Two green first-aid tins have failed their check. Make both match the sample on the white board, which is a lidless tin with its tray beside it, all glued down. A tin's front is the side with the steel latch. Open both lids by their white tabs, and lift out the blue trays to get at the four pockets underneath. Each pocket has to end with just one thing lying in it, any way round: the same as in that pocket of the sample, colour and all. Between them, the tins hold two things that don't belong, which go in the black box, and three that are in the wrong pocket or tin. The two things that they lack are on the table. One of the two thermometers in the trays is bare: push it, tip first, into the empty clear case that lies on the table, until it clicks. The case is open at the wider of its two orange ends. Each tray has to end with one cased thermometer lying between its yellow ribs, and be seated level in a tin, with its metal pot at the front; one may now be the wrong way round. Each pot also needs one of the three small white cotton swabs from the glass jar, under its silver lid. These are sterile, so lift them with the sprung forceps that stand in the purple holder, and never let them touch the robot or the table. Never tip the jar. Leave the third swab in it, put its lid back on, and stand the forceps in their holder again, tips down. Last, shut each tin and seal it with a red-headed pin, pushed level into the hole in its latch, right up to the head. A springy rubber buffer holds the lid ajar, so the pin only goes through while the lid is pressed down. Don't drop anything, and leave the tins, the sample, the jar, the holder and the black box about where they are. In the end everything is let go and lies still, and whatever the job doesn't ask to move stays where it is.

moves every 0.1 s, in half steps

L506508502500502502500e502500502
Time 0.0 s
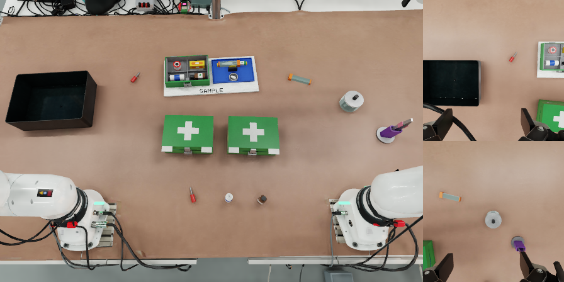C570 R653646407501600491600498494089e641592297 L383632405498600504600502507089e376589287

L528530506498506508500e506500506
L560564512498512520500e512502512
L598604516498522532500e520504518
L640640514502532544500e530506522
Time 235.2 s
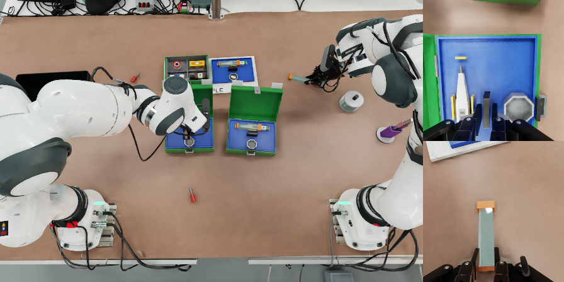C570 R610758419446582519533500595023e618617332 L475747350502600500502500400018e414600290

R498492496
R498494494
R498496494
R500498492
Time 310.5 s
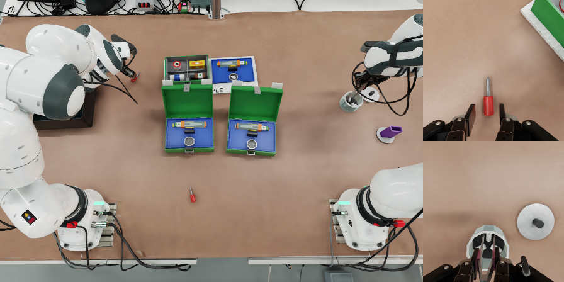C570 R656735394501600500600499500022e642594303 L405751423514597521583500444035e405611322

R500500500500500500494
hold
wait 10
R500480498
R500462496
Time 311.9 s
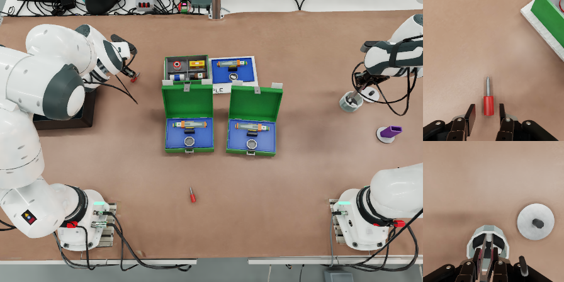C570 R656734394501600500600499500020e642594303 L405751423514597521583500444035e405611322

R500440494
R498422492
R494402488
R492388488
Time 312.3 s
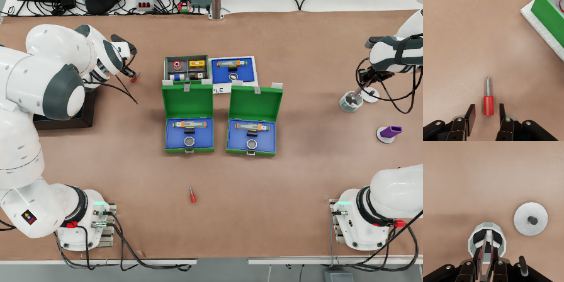C570 R656729394501600501600499499020e642592299 L405751423514597521583500444035e405611322

R450388476498496500500
R408392468498494500500
R366412458500492500500
R338430450500490500500
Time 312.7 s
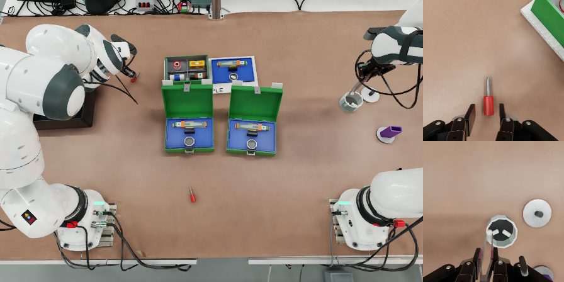C570 R644714391501600501600499503020e639589286 L405751423514597521583500444035e405611322

R326444440500490500500
R326448436498492500500
R332448438498492500500
R336448440498492502500
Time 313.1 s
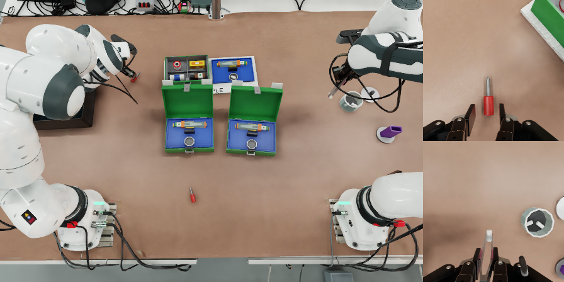C570 R621709384501600501600499509020e636589277 L405751423514597521583500444035e405611322

R336448442498492502500
R338448444498492502500
R336446444498494500500
R334444448498494500500
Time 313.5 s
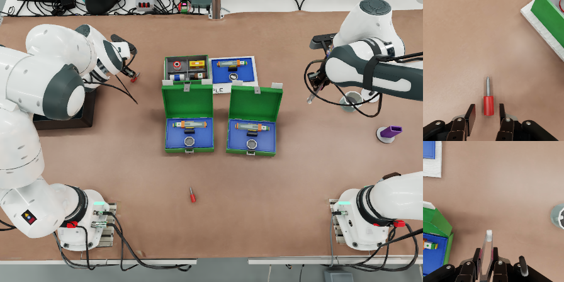C570 R593704374501600501599499516020e634589272 L405751423514597521583500444035e405611322

R330442452498492500500
R328444454498492500500
R326464454496492502500
R322486456494492502500
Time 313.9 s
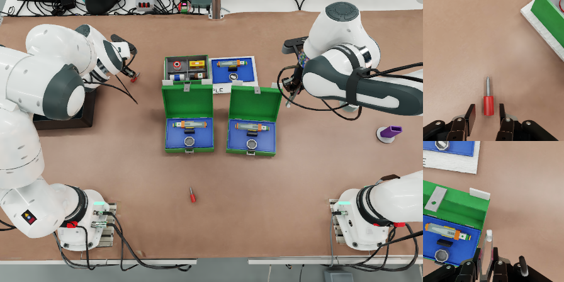C570 R569698366501600504598499521020e632589271 L405751423514597521583500444035e405611322

R318508458492492502500
R316522460492492500500
R312528466492492500500
R312528472494490500500
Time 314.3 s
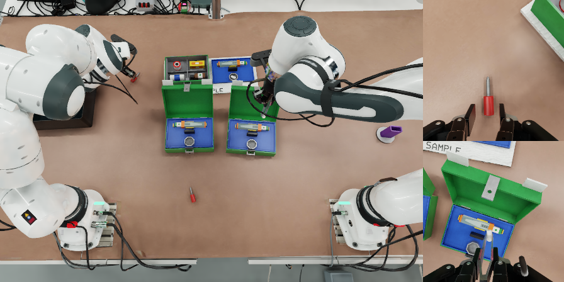C570 R545701356500600501596500526020e627590279 L405751423514597521583500444035e405611322

R310528476496490500500
R308528476498490500500
R306526476498492500500
R304526474498492500500
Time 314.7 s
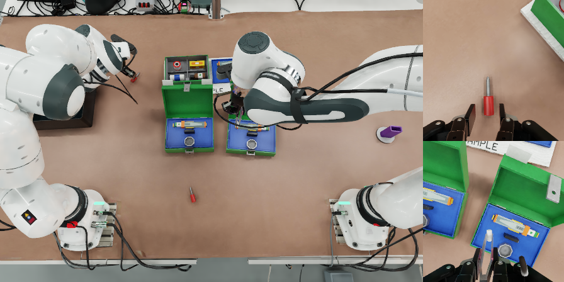C570 R520705350500600501595500532020e617594293 L405751423514597521583500444035e405611322

R304526472496492500500
R308526472496492498500
R312526472496492498500
R312524474496492498500
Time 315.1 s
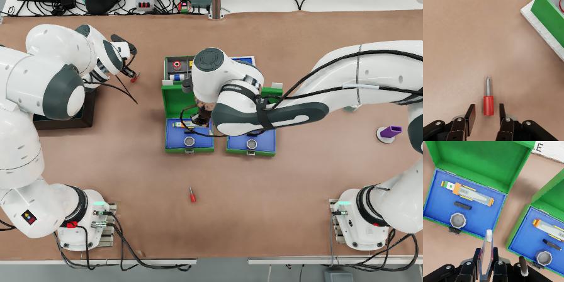C570 R494710342499600501592501539020e603604304 L405751423514597521583500444035e405611322

R344532486498496498500
R374542496498498496500
R422538510
R456530520
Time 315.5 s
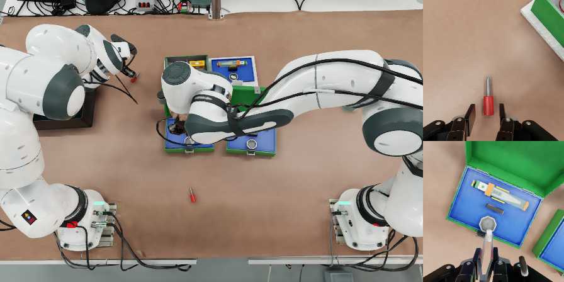C570 R477717337499600499591501542020e590615309 L405751423514597521583500444035e405611322

R478514524
R488500524
R492492520
R490490516
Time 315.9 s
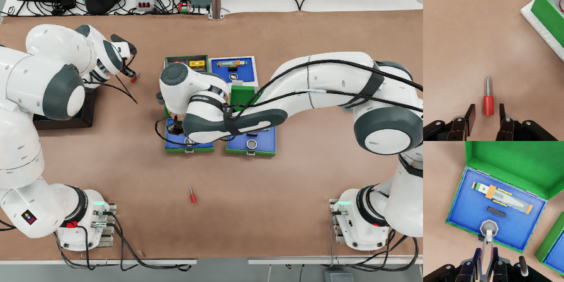C570 R476720338499600499591501542020e588617311 L405751423514597521583500444035e405611322

R492490514
R492490514
R492490514
R492490514
R492490514
R490492512
R490496506
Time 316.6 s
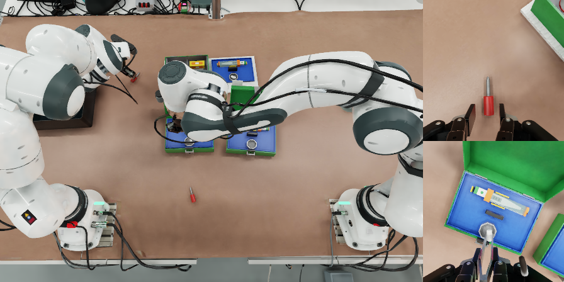C570 R476719340500600500591500541020e588618311 L405751423514597521583500444035e405611322

R492500502
R494502498
R496502496
R498500496
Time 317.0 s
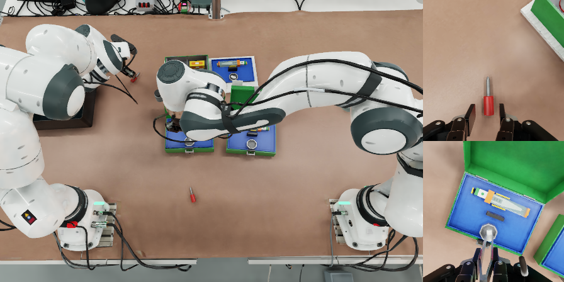C570 R475719340500600500592500540020e587619311 L405751423514597521583500444035e405611322

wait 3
R498506498
R496512498
R496518500
R494518500
R494514502
